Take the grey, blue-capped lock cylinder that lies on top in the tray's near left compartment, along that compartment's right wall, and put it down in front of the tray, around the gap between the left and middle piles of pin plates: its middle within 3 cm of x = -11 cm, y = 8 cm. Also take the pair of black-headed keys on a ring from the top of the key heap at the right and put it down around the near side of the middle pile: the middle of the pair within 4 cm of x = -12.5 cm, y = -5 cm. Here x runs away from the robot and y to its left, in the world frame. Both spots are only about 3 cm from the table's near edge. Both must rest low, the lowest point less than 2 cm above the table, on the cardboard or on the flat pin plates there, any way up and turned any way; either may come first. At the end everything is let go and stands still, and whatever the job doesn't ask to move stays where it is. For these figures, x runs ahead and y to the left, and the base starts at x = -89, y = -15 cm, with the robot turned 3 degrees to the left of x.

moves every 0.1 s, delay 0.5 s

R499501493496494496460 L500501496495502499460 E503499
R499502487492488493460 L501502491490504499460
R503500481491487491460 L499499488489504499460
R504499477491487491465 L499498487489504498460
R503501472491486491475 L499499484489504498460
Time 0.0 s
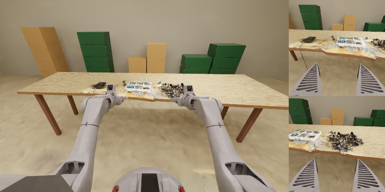C530 R565616439500546589600500500120e554592284 L451616440502545589600496500119e436591285 E500530

R504501469491487490495 L499499481489504499478
R504502466492487490500 L499500479489504499493
R504501465492487491500 L492502477487504501500e430453512
R505501477494492494500 L487503480489502501500e442457510
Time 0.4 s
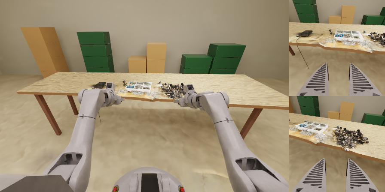C530 R562618431489557582598491519046e565591285 L452618435508559580600494495042e432587290 E500530

R505500477495493495500 L484504474487502501500e446454509
R500502468493490494500 L483504470486502501500e452453509
R502502473494492494500 L482502476489501501500e465461507
R506500474495493493500 L482501477489501501500e472464506
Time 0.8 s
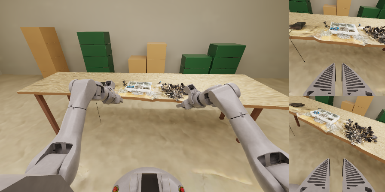C530 R561619418481568571590483540040e581588285 L456618429516567573599489489019e422580294 E500530

R508499470494491491500 L485500480491502501500
R511497476495493492500 L490499486494502501500
R509496476496493493500 L494502483493502501500
R505499469495491493500 L497503479491502500500
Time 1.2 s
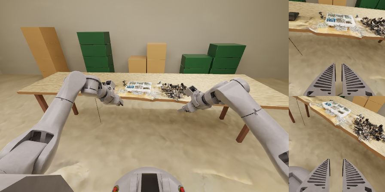C530 R560620408477574563584482552040e593583284 L457620421520575563598487486019e409570297 E500530

R503500471494491494500 L494500484493502500500e488473504
R504499472494491494500 L493500485493502500500e489473504
R502498469494490493500 L494499482492502499500
R502498474495492494500 L493498486494502500500
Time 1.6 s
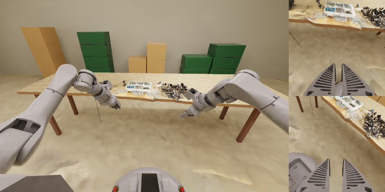C530 R560621395477582553574479564040e609571285 L455621411522583551597484483019e401558299 E500530

R503495476496492494500 L495500484493502500500
R501498469494489493500 L498500480491503499500
R502496477495492494500 L494498487494502500500e496471506
R503493481496492494500 L494494489494502500500
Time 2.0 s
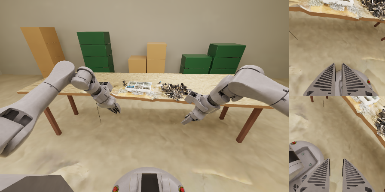C530 R558623381478589540562481576040e616561284 L455622402526588539596480481019e398548302 E500530

R502494474495489493500 L497497484491503499500
R501494484497492495500 L497495492494502499500
R501493488497492495500 L496489497496501499500
R501497481495490494500 L499496488493502499500
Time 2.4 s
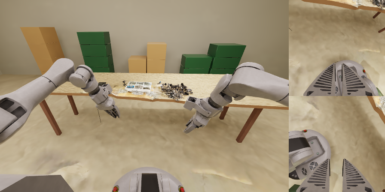C530 R558625369481594529550484585040e620553285 L455624394527592527595478479019e397539305 E500530

R498494486496492495500 L499493493494502499500
R497494491497492495500 L500490498496502498500
R498495492497492495500 L500492498496502499500
R498494493497493496500 L500493498496502499500e518473513
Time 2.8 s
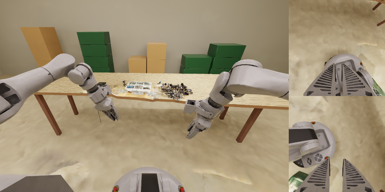C530 R558626358485597519536488592040e622546288 L454626387529594515594474478019e398528308 E500530

R497495495498494497500 L501492501497502499500e518476511
R497496499499496499500 L502491506
R498498498498495498500e498487506 L503494504499501500500
R500499496497494497500e497484509 L501499498496502500500
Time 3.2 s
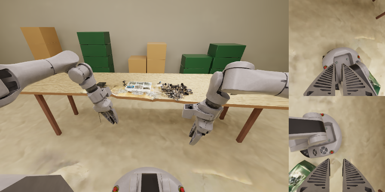C530 R558626352491599510526492596040e621541291 L454626382531595505593471478019e402518312 E500530

R497494500498494497500 L501499497495502499500
R497495499498494497500 L503495500496502499500
R498497498498494497500 L503496499496502500500
R499498500499497499500 L503496501
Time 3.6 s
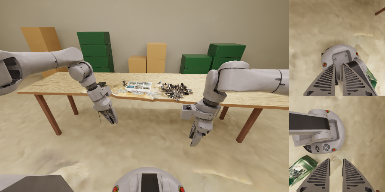C530 R558626347495600504518497598040e620537294 L454625381532595500592469478019e409510317 E500530

R499498502e499492503 L502496502
Re500493502
R499497504
R499499502
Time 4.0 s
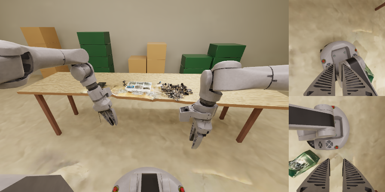C530 R557626346499600500511500599040e618533297 L454626379533594492592466478019e416508320 E500530

hold
B505500500
B510499500
B515499500
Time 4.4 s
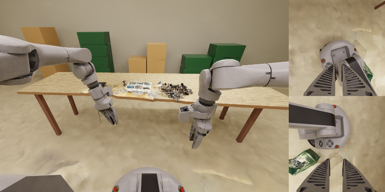C530 R557625346499600500509500600040e618531299 L455624379533594491591466477019e420506322 E500530

B519499500
B521498500
B521498500
B521497500
B521497500
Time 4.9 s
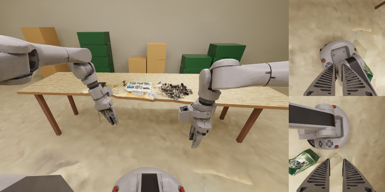C530 R557625346499600500509500600040e618531299 L455624379532594491591466477019e420506322 E500530

B521497500
B521497500
B521497500
B522497500
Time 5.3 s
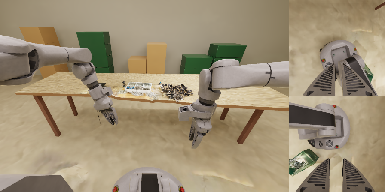C530 R557625346499600500509501600040e618531299 L455624379532594491591466477019e420506322 E500530

B522497500
B522497500
B521497500
B521497500
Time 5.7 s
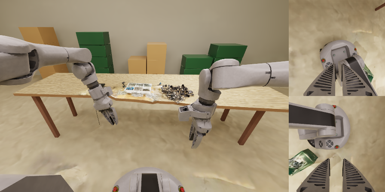C530 R557625346499600500509501600040e618531299 L455624379532594491591466477019e420506322 E500530

B521497500
B521497500
B521497500
B521497500
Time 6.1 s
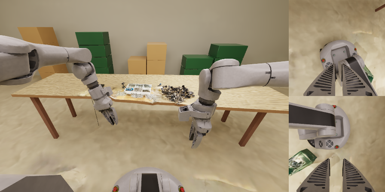C530 R557625346499600500509500600040e618531299 L455624379532594491591466477019e420506322 E500530

B521497500
B521497500
B522497500
B522497500
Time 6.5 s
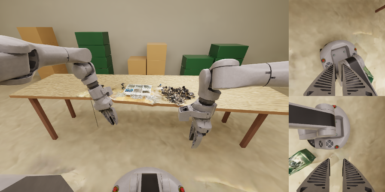C530 R557625346499600500509500600040e618531299 L455625379532594491591466477019e420506322 E500530

B522497500
B521497500
B521497500
B521497500
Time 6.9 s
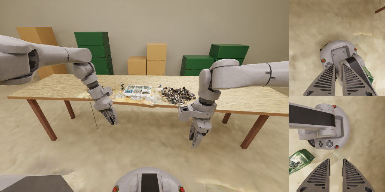C530 R557625346499600500509500600040e618531299 L455625379532594491591466477019e420506322 E500530

B521497500
B521497500
B521497500
B521497500
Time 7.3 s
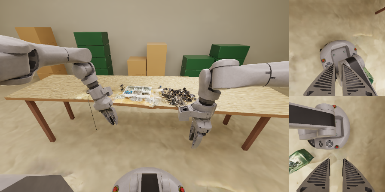C530 R557625346499600500509500600040e618531299 L455625379532594491591466477019e420506322 E500530

B522497500
B522497500
B522497500
B522497500
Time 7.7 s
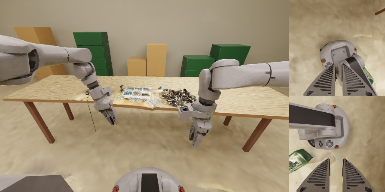C530 R557625346499600500509500600040e618531299 L455625379532594491591466477019e420506322 E500530

B521497500
B521497500
B521497500
B521497500
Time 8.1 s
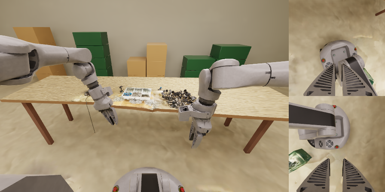C530 R557625346499600500509500600040e618531299 L455625379532594491591466477019e420506322 E500530

B521497500
B521497500
B521497500
B521497500
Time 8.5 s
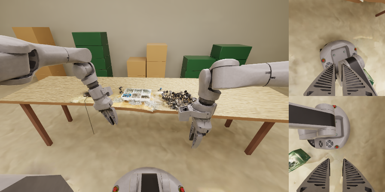C530 R557625346499600500509500600040e618531299 L455625379532594491591466477019e420506322 E500530

B522497500
B522497500
B522497500
B521497500
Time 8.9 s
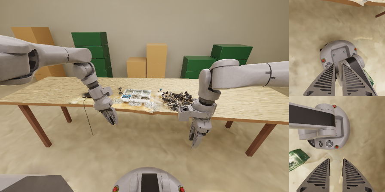C530 R557625346499600500509500600040e618531299 L455625379532594491591466477019e420506322 E500530

B521497500
B521497500
B521497500
B521497500
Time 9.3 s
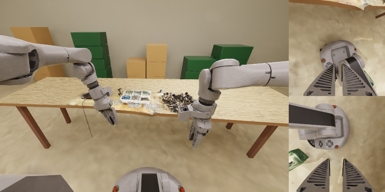C530 R557625346499600500509500600040e618531299 L455625379532594491591466477019e420506322 E500530

B521497500
B521497500
B521497500
B522497500
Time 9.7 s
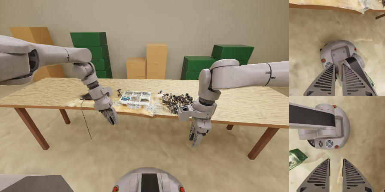C530 R557625346499600500509500600040e618531299 L455625379532594491591466477019e420506322 E500530

B522497500
B522497500
B521497500
B521497500
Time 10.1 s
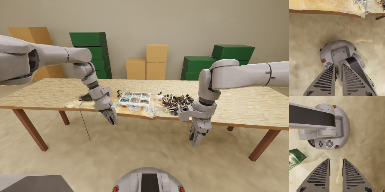C530 R557625346499600500509500600040e618531299 L455625379532594491591466477019e420506322 E500530

B521497500
B521497500
B521497500
B521497500
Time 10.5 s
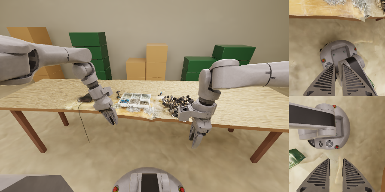C530 R557625346499600500509500600040e618531299 L455625379532594491591466477019e420506322 E500530

B521497499
B522498500
B522498500
B522497500
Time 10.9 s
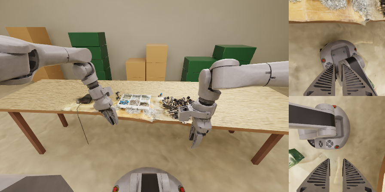C530 R557625346499600500509500600040e618531299 L455625379532594491591467477019e420506322 E500530

B522497500
B521497500
B521497500
B521497500
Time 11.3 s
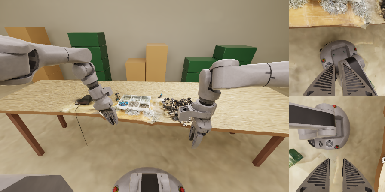C530 R557625346499600500509500600040e618531299 L455625379532594491591467477019e420506322 E500530

B521497500
B521497500
B521497500
B521497500
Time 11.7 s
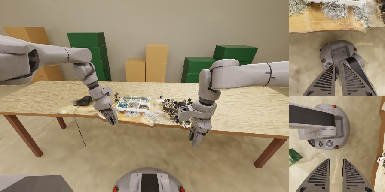C530 R557625346499600500509500600040e618531299 L455625379532594491591467477019e420506322 E500530

B522497500
B522497500
B522497500
B521497500
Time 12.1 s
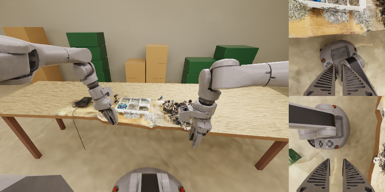C530 R557625346499600500509500600040e618531299 L455625379532594491591467477019e420506322 E500530

B521497500
B521497500
B521497500
B521497500
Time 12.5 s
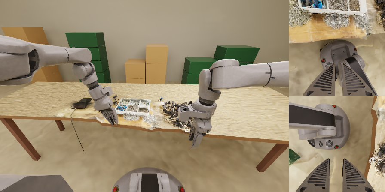C530 R557625346499600500509500600040e618531299 L455625379532594491591467477019e420506322 E500530

B521497500
B521497500
B522497500
B522497500
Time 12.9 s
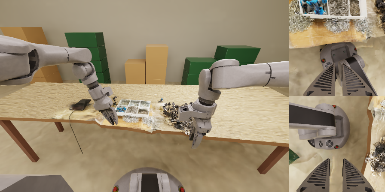C530 R557625346499600500509500600040e618531299 L455625379532594491591467477019e420506322 E500530

B522497500
B522497500
B521497500
B521497500
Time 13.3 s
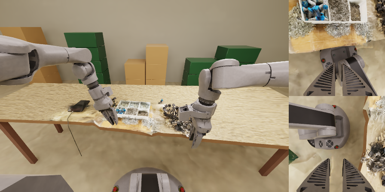C530 R557625346499600500509500600040e618531299 L455625379532594491591467477019e420506322 E500530

B521497500
B521497500
B521497500
B521497500
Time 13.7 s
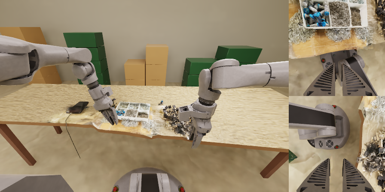C530 R557625346499600500509500600040e618531299 L455625379532594491591467477019e420506322 E500530

B521497500
B521497500
B521497500
B522497500
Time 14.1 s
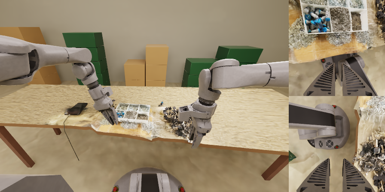C530 R557625346499600500509500600040e618531299 L455625379532594491591467477019e420506322 E500530

B522497500
B522497500
B521497500
B521497500
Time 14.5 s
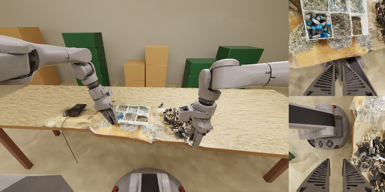C530 R557625346499600500509500600040e618531299 L455625379532594491591467477019e420506322 E500530

B521497500
B521497500
B521497500
B521497500
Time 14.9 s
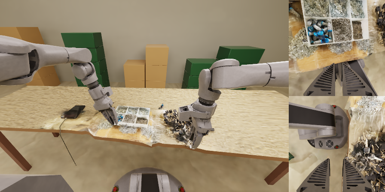C530 R557625346499600500509500600040e618531299 L455625379532594491591467477019e420506322 E500530

B521497500
B522497500
B522497500
B522497500
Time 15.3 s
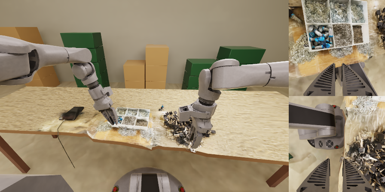C530 R557625346499600500509500600040e618531299 L455625379532594491591467477019e420506322 E500530

B522497500
B521497500
B521497500
B521497500
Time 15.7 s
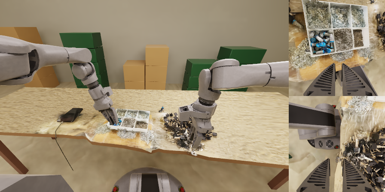C530 R557625346499600500509500600040e618531299 L455625379532594491591467477019e420506322 E500530

B521497500
B521497500
B521497499
B521497500
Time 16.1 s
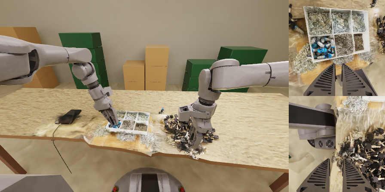C530 R557625346499600500509500600040e618531299 L455625379532594491591467477019e420506322 E500530

B521497500
B521497500
B522497500
B522497500
